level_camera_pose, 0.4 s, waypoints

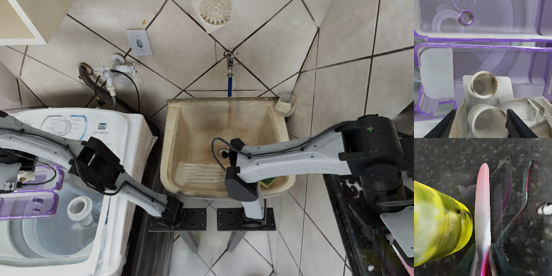R 346 471 69, 41 75 -52, -91 35 -22, 12. L -568 596 280, -34 94 -2, -93 -34 -16, 38. Camera 511, -2 84 54, 100 3 0
R587618267541575448409535478012 L358649320466594498407466484038

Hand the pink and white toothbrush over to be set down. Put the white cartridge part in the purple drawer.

R586618274549577459413542474000 L356651319466594495408466482000
